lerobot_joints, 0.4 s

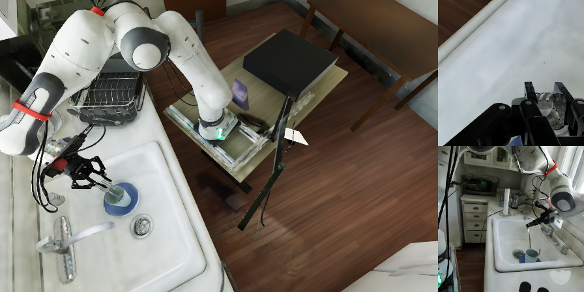R joints -18 23 0 -104 34 93 43, 526 -10 167, -28 68 -68, 94 33 -5, 24. Camera 408 464 904, -34 -34 -87, -71 71 0
{"j1.pos": -17.9, "j2.pos": 23.2, "j3.pos": 0.2, "j4.pos": -103.7, "j5.pos": 34.2, "j6.pos": 92.5, "j7.pos": 42.8, "grip.pos": 27}

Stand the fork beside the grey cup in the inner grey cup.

{"j1.pos": -18.8, "j2.pos": 28.5, "j3.pos": 0.5, "j4.pos": -98.3, "j5.pos": 36.5, "j6.pos": 91.1, "j7.pos": 43.3, "grip.pos": 0}
